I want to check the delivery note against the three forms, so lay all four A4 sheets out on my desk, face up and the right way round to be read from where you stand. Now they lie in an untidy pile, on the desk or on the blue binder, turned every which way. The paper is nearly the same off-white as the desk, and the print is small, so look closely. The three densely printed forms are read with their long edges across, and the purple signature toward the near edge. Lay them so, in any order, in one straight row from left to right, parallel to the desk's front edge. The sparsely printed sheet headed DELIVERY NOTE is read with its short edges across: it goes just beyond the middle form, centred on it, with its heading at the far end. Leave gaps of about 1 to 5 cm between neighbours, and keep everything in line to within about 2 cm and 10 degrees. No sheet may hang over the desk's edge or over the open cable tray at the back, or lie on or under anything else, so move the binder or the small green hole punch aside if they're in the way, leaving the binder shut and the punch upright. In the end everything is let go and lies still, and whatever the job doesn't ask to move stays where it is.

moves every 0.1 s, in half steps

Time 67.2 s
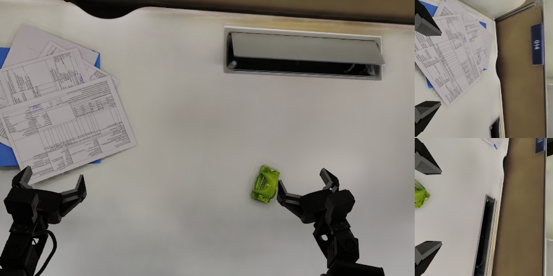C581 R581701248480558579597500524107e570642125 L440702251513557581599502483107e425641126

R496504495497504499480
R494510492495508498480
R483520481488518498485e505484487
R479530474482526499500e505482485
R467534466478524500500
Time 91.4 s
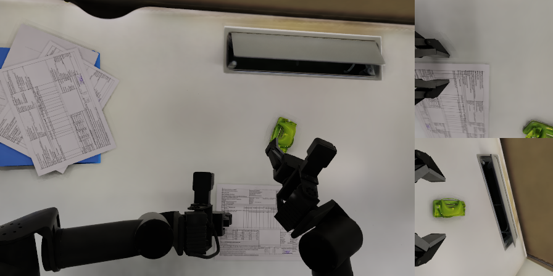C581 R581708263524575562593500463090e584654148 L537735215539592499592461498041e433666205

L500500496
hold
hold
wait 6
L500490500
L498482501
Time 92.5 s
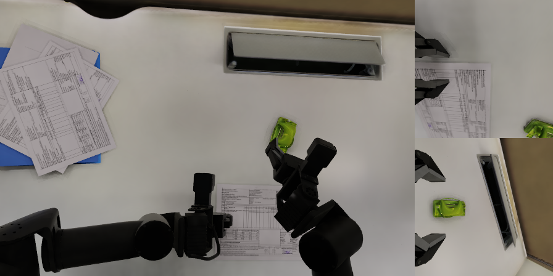C581 R581708263524575562593500463090e584654148 L538734214538592499592462498041e432665205

L485466511498506501500
L471456518500512504500e471480544
L459456536504516505500e465474558
L449460538504520505500
L443464541503520507500
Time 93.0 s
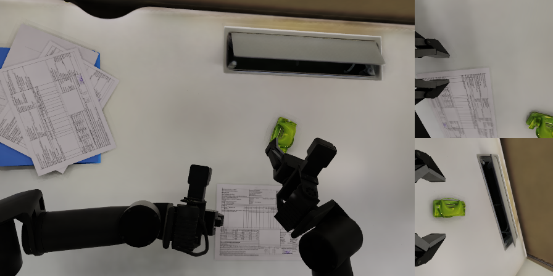C581 R581708263524575562593500463090e584654148 L528724217534594493593465486041e425661214

L444464542505518507500
L447464544505518507500
L445464540505520507500
L445468544505520507500e466452555
L440476544505520507500e467446557
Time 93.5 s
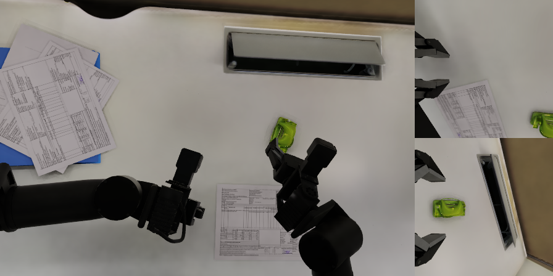C581 R581708263524575562593500463090e584654148 L514716224527596488590471468041e416652225

L435488548507524508500
L435496546507524508500
L437500546506522508500
L435500542506522508500
L436498544507522508500
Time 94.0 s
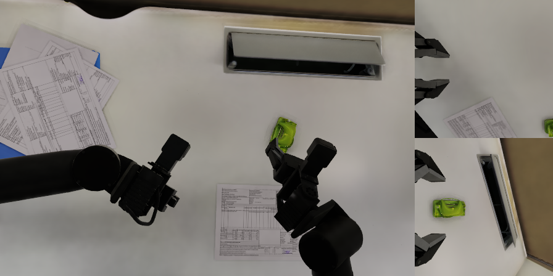C581 R581708263524575562593500463090e584654148 L498715233518598487582478447041e409641233

L436498544507522508500
L436500544507522508500e481454527
L435500542507522506500e480454525
L434498544507522508500
L434496544507522508500
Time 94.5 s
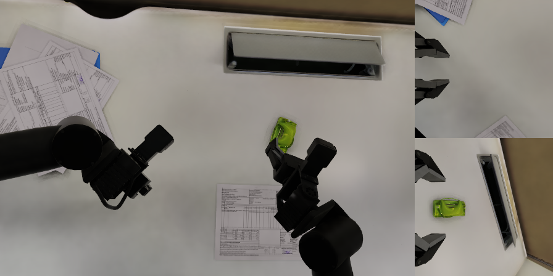C581 R581708263524575562593500463090e584654148 L483716241511599489571485431041e405633238

L437496541507522506500
L435498542507522506500
L436498539507522506500
L439494540509522505500
L442494537508520503500
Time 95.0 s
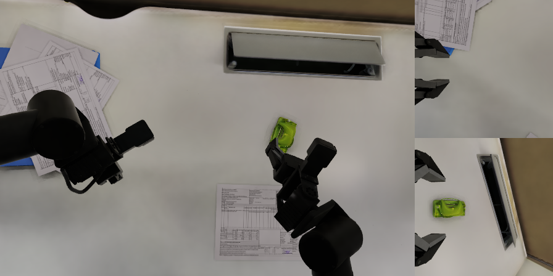C581 R581708263524575562593500463090e584654148 L465716251503600494552493415041e400626239

L448494532508518503500e479458507
L462494524505512502500e485458511
L467492524505512502500
L472496520505510502500
L476496514503508503500
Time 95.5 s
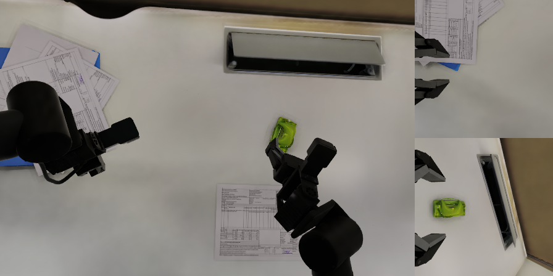C581 R581708263524575562593500463090e584654148 L456716256501600498542498409041e396619239

L480498510501506502500
L483496511503506501500e494474507
L486496508e497474508
L486496512503504501500
L487498512503504501500
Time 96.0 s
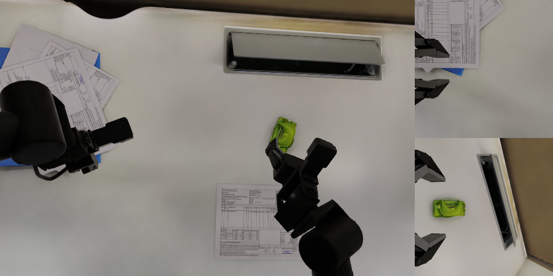C581 R581708263524575562593500463090e584654148 L453716257500600499538499408041e394615240

L488498507503504501500
L490496506
L493496505
L498498505e502488506
Le502490506
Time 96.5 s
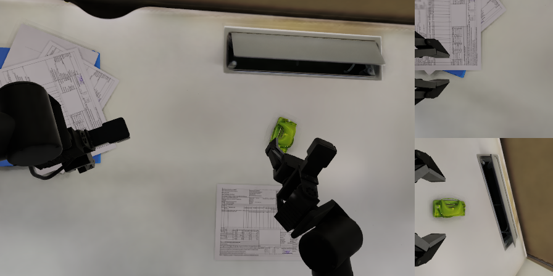C581 R581708263524575562593500463090e584654148 L451715258500600500537500407041e394614239

L500496504
L502498504
L502498504
L502498504
hold
hold
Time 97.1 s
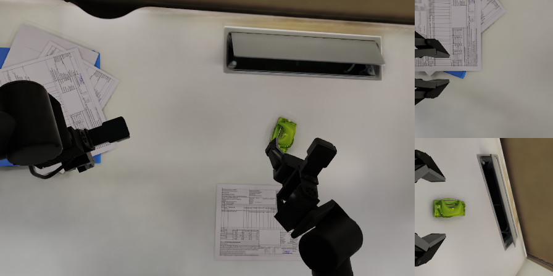C581 R581708263524575562593500463090e584654148 L451715259500600500537500407041e394613240

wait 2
L502506499
L501514497
L500534496
L499548492
L498558490
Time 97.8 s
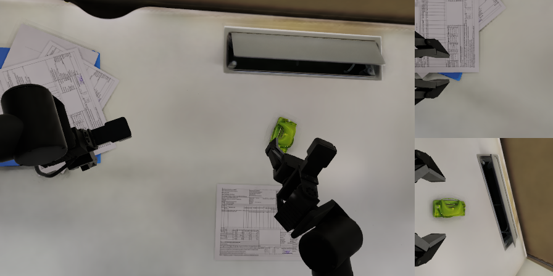C581 R581708263524575562593500463090e584654148 L451720260500600501537501407041e395616240

L498562490
L498560490
L498554490
L499532492
L499520492
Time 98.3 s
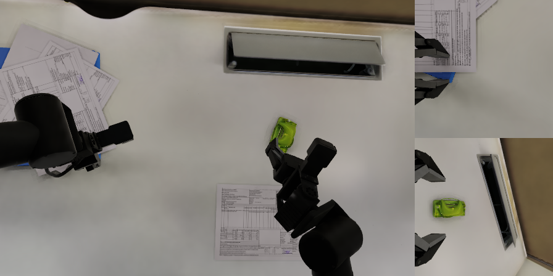C581 R581708263524575562593500463090e584654148 L451733259500600501537501407041e399622240

L500518496
L499512492498498501460
L499506492498498501460
L499502498500500500472
L499502498500500500492
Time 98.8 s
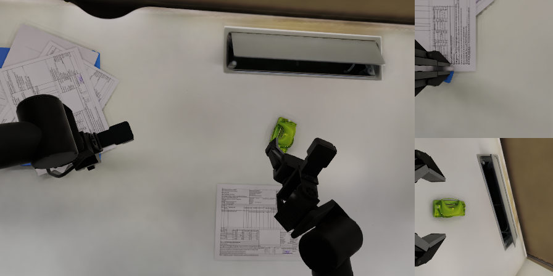C581 R581708263524575562593500463090e584654148 L451735259500600500538500407009e399622240

L501502497500500500492
L501502497500500500492
L499486498
L500472500
L498460505
L498456505
L498472505
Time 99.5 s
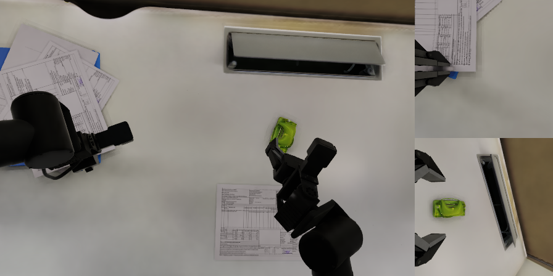C581 R581708263524575562593500463090e584654148 L451728258500600500537500407009e397620240

L499490507e498486505
L497498503e502490506
L497498503
hold
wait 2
L492500497500506500492
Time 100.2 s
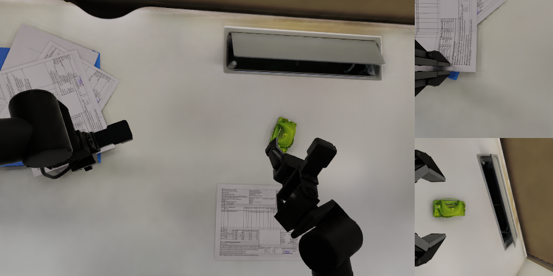C581 R581708263524575562593500463090e584654148 L451727258500600500537500407009e397617240

L484498493500512500492
L468496485500522500492
L457494481500532500492
L451494475498536501492
L448492474501536502492
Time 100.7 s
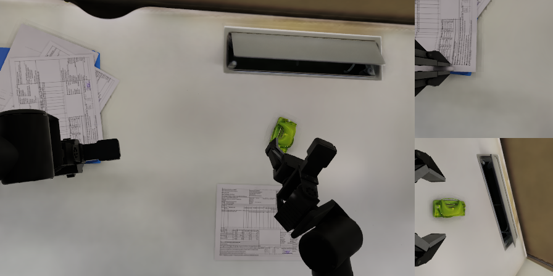C581 R581708263524575562593500463090e584654148 L443726254500600501510501401009e391611238

L448490474501536502492
L452490472498538501492
L454492473500538500492
L454492473501536502492
L460492471501536502492
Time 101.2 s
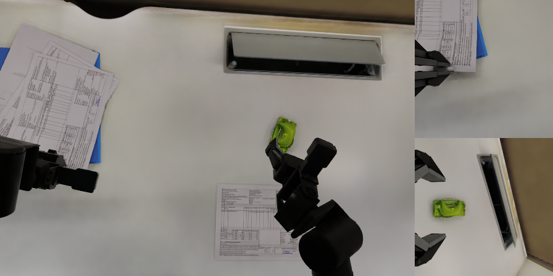C581 R581708263524575562593500463090e584654148 L432725248500600502474502403009e385602235

L465494473500536500492
L470496469498536501492
L474496468501536502492
L485500463500538500492
L490504461498538501492
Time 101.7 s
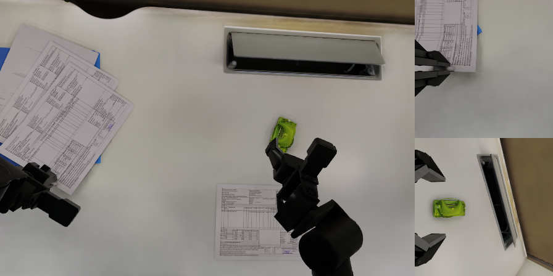C581 R581708263524575562593500463090e584654148 L427724241502600503445503416009e384595234

L500508457500538500492
L508510451500540500492
L517514441498540501492
L524518438498540501492
L531520433497538499492
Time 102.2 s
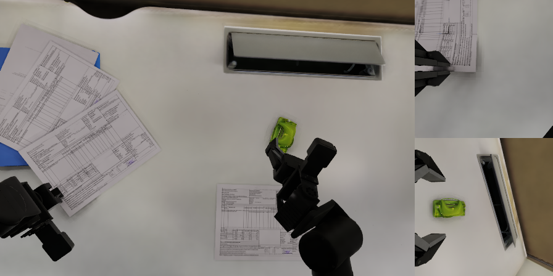C581 R581708263524575562593500463090e584654148 L432727229503600504417505444009e394597243

L537520431496536500492
L540516429496534500492
L544514432497534499492
L544514434497532499492
L546512433496532502492
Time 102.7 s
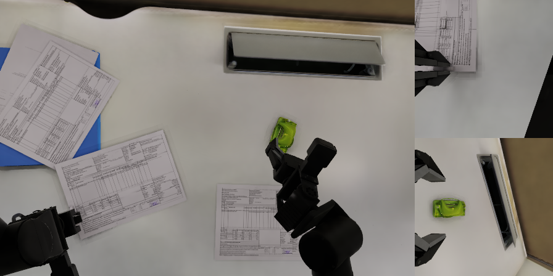C581 R581708263524575562593500463090e584654148 L442731215504600503404505471009e409608251

L546514438496530502492
L545516447497528497492
L533512460497520499492e532536500
L523512471498516501492e519530494
L521514476497512499492
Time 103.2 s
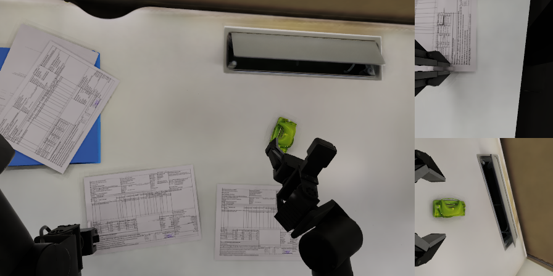C581 R581708263524575562593500463090e584654148 L451734206505600501401505491009e421618252

L519512479500512500492
L517510482500510500492
L513508484498508501492e497516493
L509506490498506501492e485514491
L505508491500504500492
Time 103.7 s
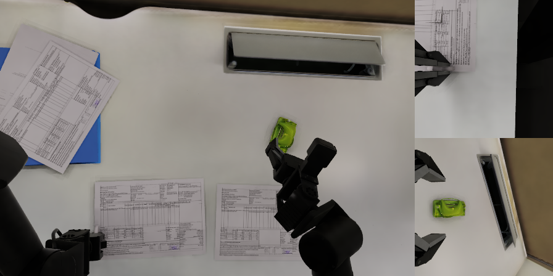C581 R581708263524575562593500463090e584654148 L455736203505600500400505498009e424622251

L507508491500504500492
L508508488499506498492e493512492
L509506490e485512491
L500504494498500501534
L498502496498500501534
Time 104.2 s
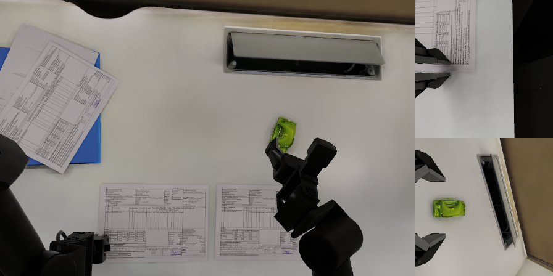C581 R581708263524575562593500463090e584654148 L457737201506600500400506502016e423624250

L498502501501500502526
L498500501501500502508
hold
hold
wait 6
L500492500
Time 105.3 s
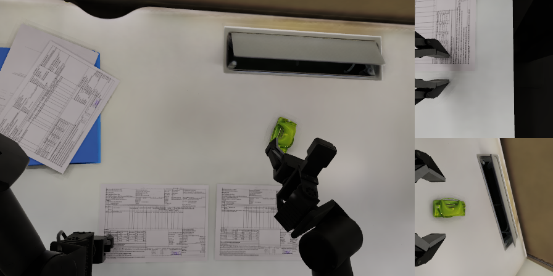C581 R581708263524575562593500463090e584654148 L456737201505600500400505502041e424624250

L500482500
L492466518500488500500
L483456533500478500500e434456497
L479456550502470499500e416448489
L473458556503462501500
